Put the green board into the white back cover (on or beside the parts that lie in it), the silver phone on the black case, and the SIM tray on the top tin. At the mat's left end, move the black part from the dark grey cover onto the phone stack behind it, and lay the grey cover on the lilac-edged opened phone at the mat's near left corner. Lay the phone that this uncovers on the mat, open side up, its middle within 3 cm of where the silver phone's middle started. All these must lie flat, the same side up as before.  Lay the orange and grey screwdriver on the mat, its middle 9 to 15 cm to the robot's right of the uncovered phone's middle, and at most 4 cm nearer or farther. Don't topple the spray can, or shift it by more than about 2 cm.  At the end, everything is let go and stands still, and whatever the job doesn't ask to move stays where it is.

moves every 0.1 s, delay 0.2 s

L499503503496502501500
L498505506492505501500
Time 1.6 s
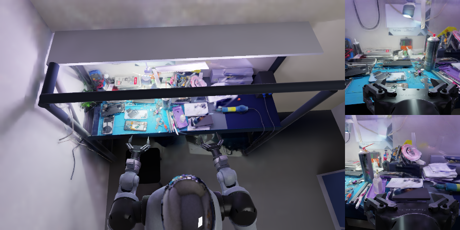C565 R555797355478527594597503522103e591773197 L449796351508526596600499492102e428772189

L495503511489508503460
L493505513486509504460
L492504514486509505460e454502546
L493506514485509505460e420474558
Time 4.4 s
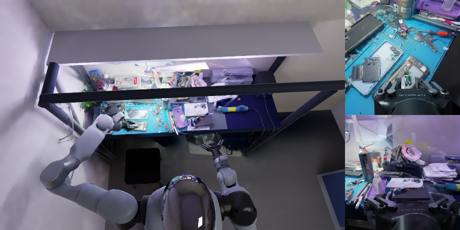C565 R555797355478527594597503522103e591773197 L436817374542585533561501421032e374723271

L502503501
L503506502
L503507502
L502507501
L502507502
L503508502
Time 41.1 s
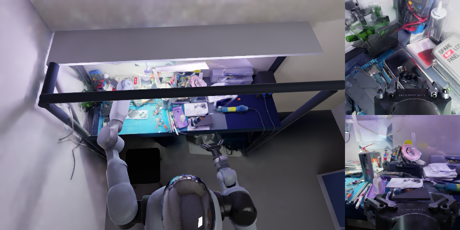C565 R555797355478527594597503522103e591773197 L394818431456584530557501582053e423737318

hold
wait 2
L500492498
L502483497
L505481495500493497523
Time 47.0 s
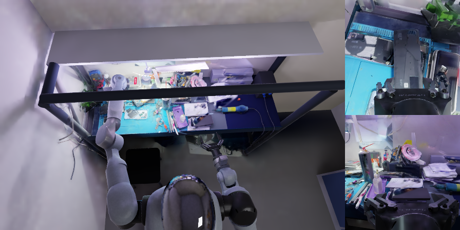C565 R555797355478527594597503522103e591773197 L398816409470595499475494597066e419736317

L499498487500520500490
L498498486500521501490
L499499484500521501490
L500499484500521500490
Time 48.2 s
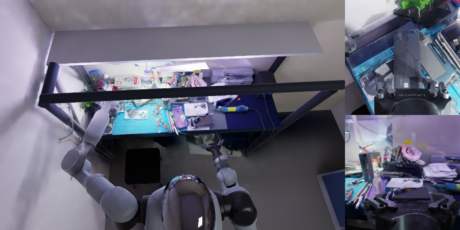C565 R555797355478527594597503522103e591773197 L391816388475595520553497585066e384735286

L497499482500520501490
L498499482500520500490
L497501481500520500490
L497501482500520501490
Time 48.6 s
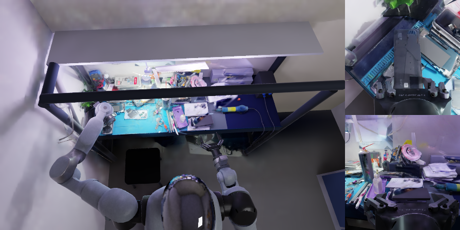C565 R555797355478527594597503522103e591773197 L389816380481595526575497566066e377730276

L497501481500519501490
L498500481500519500490
L497500481499519500490
L496502481499520501490
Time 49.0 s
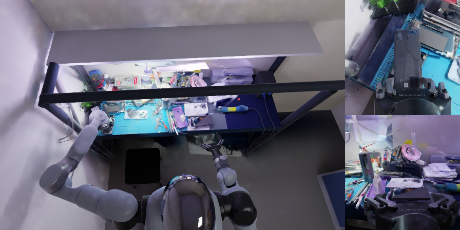C565 R555797355478527594597503522103e591773197 L388816373488594531591498542066e372723267

L495502481500519501490
L495503484500513501490e497467494
L495507488499508501490e499484496
L499509495500504500490
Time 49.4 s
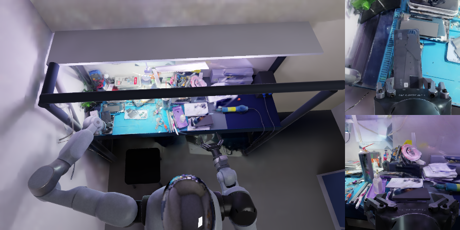C565 R555797355478527594597503522103e591773197 L386817367494594533598499521066e370711263

L501509498500503500490
L500508498
L500508498500502500490
L500507499
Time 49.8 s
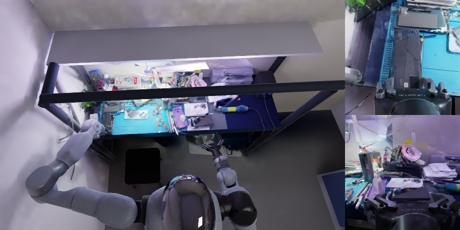C565 R555797355478527594597503522103e591773197 L386821365495594533599500516066e370708262

L500507499500502499490e501494505
L500506500e502493505
L499502501
hold
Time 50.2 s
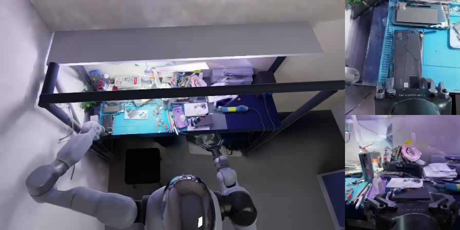C565 R555797355478527594597503522103e591773197 L386824365496594533599499514066e370708263

L501499502
L501499502
L501499502
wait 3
L500499500500500500514
L500500500500500500513
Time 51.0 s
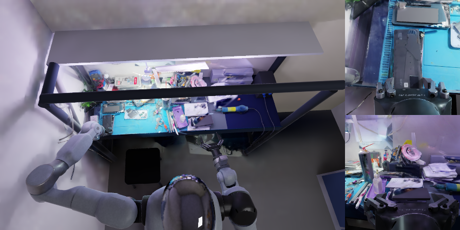C565 R555797355478527594597503522103e591773197 L386824365496594533599499514066e370707263

L500500500500500500511
hold
hold
hold
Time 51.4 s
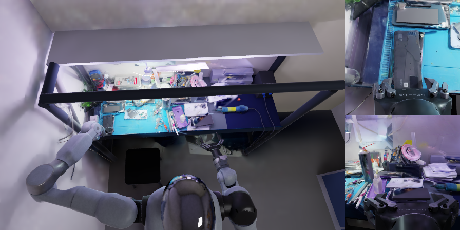C565 R555797355478527594597503522103e591773197 L386824365496594534599499514077e370707263

hold
L500491499
L501481499
L504481509499491500509
L508487518498483499509
L510493524498481499507
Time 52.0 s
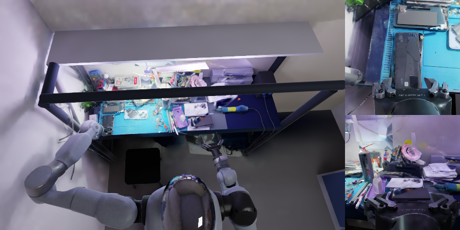C565 R555797355478527594597503522103e591773197 L386819365495595532598499520079e370706265

L505497524498480500500
L504500523497480499500e516494536
L506500523497481499500e517497535
L502499523498480500500
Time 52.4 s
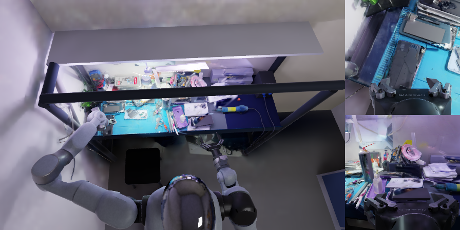C565 R555797355478527594597503522103e591773197 L391817375489596526589497546085e375705277

L504500523498480499500
L504500524498480498500
L504500524498480498500e517519523
L503500523499480498500e515532519
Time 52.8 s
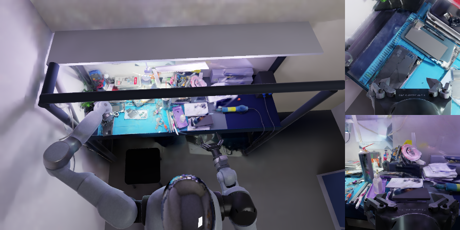C565 R555797355478527594597503522103e591773197 L394817384485597519572498570085e381707289

L506502523499479497500
L506502523499479497500
L507501524499479497500
L505502523499479497500
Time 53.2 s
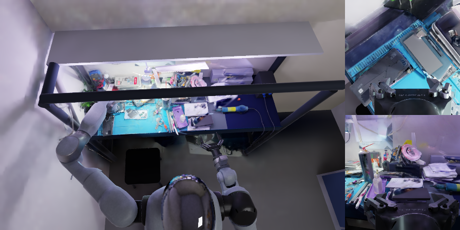C565 R555797355478527594597503522103e591773197 L396818393483598512549498587085e389716299

L505502523500479496500
L504503520500481497500
L501502516499483498500
L502502513499486498500e526515514
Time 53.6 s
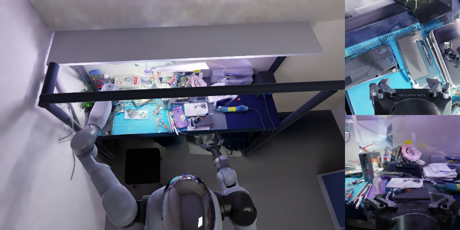C565 R555797355478527594597503522103e591773197 L399818403485599507523496597085e399724308

L499501507500492499500e515515506
L500503504500493498500
L501502506500493498500
L504501507500493498500
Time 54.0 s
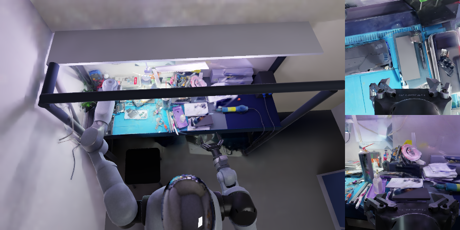C565 R555797355478527594597503522103e591773197 L399819407486599505509496599085e408728313

L502500507500493499500e517508507
L500500507500493499500e519508507
L506503506500493497500
L501502503500496499500
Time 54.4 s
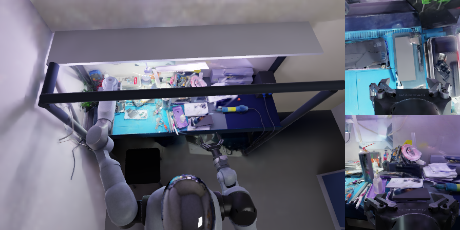C565 R555797355478527594597503522103e591773197 L400819410487599504500496600085e413730316

L498499501
hold
hold
hold
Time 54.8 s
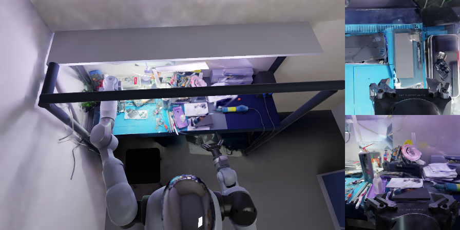C565 R555797355478527594597503522103e591773197 L401820411487599504497496600085e417730318

hold
L497506501
L494513501501499500500
L496517500
L498518499
